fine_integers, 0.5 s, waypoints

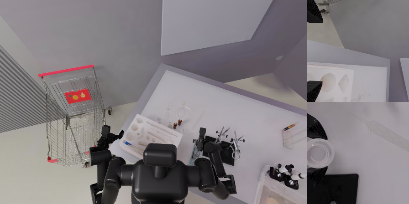R 360 -361 42, 38 -18 -91, -25 -96 9, 53. L 381 335 281, 80 -20 -57, -26 -97 -2, 105. Camera -127 19 1478, 53 2 -85, 2 -100 -1
36032,-36064,4220,29191,-3441,6192,5277,38062,33454,28141,26710,-3704,14028,10520

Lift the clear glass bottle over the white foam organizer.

37365,-33825,8688,29954,69,6433,4196,38533,31701,28330,26315,-4617,13824,6552
